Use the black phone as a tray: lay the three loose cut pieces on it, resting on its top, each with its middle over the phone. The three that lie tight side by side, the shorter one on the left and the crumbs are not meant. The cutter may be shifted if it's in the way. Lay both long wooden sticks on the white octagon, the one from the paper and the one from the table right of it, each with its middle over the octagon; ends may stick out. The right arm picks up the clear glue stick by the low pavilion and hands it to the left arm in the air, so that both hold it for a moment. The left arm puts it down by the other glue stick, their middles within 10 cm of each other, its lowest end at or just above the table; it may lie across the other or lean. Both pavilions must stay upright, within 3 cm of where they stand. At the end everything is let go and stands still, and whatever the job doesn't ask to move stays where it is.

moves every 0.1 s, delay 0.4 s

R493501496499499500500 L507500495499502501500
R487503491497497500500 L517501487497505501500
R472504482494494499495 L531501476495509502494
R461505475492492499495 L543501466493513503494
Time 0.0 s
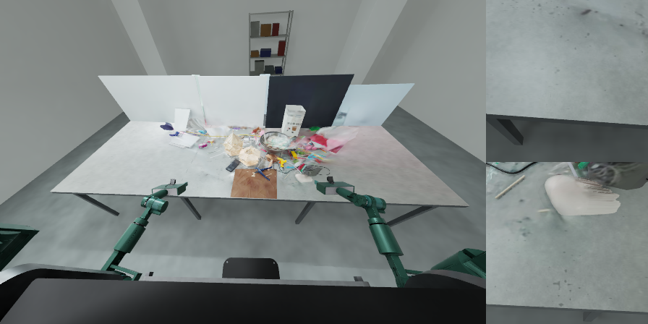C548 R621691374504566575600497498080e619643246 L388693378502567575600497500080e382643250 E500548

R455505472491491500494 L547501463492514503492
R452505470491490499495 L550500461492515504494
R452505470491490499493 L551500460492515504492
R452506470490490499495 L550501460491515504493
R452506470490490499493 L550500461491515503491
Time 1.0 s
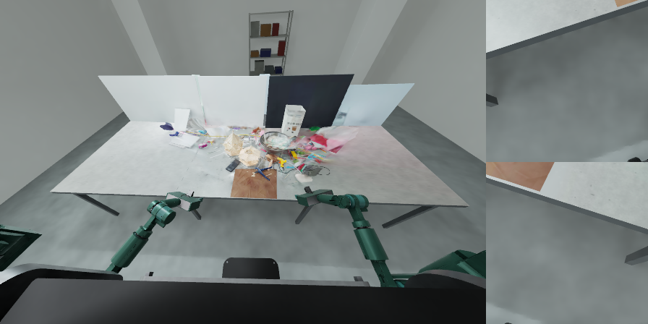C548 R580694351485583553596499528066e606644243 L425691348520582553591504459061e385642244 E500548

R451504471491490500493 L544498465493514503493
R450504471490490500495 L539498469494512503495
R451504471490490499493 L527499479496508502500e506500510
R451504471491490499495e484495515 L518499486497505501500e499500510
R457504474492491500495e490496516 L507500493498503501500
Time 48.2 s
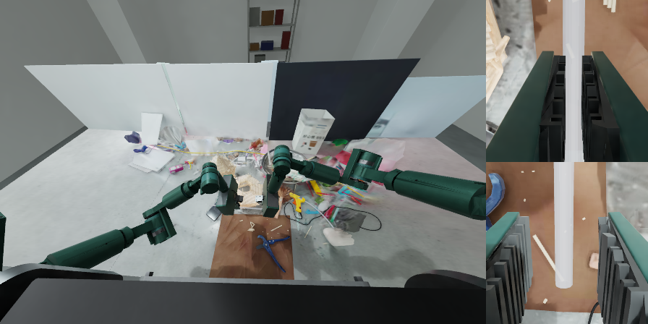C548 R519661321489599501513500599024e595604318 L481667324526597497489500401006e407627298 E500548

R529519493498534499500 L445523504500499501494
R530520492498534499500 L446523515500497500494
R530520493498534499500e521527476 L449522524
R530520493498534499505e520527474 L454520533500498500494
R530520492497534499505 L458519539500497500494
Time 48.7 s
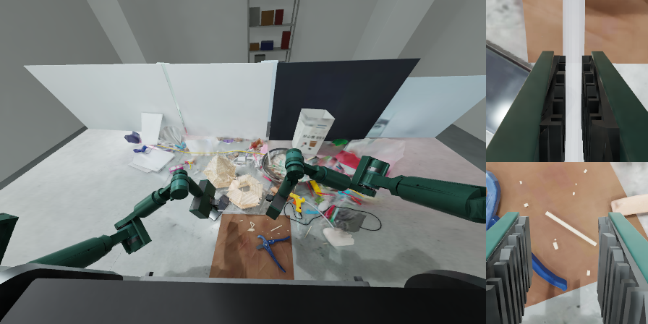C548 R532666318491600504565503576024e604611313 L451677324525597498491501400006e382631292 E500548

R530520492497534499500 L460518542
R530519492498534499500 L462517542500498500494
R531519492498535499500 L461517543
R530520492498534499500 L462516542500498500494
R530520492498534499500 L463516543500497500494
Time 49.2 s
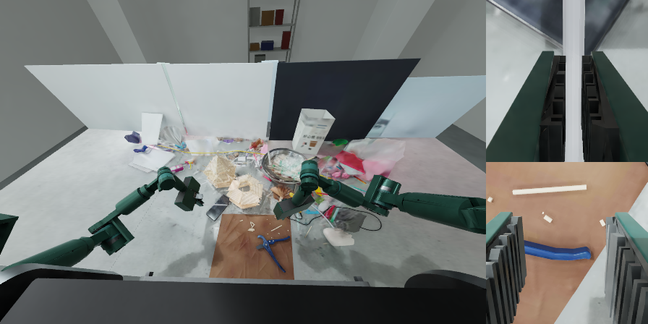C548 R547676314495600504598504521028e615623301 L427688342526597499494500400006e366628291 E500548

R530519492497534499500 L464516543
R526517493497530499500 L475523530500498500494
R523515493498526499500 L486529518
R515511495499517499500 L495526507
R510507497499510499500 L500520502
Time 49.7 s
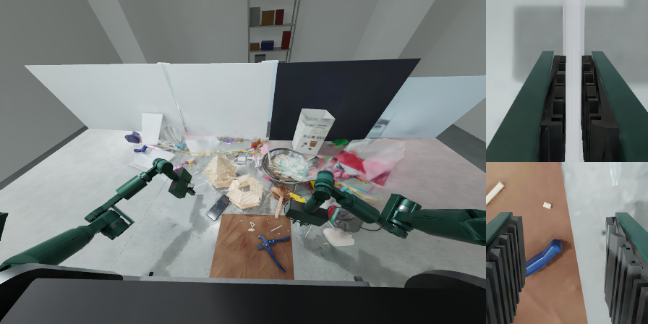C548 R563686310499600502590502456028e625631287 L407698365526597499497500400006e364622299 E500548

R504503498500505500500 L501515500
L501511500
L500505501
L501501501
hold
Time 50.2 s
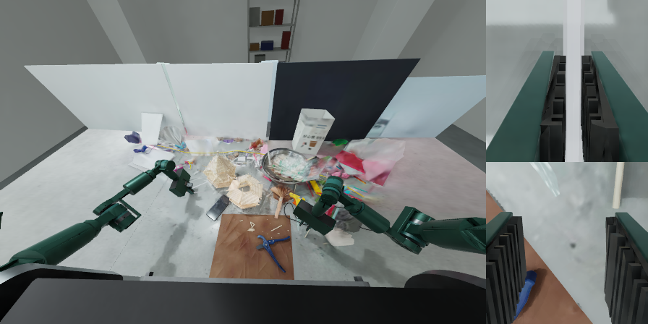C548 R570691308500600500574500433028e630634279 L403709369526597500499500400006e368621304 E500548

hold
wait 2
L500500500500500500514
L500500499500500500514
L498493499500500500509
L495485500
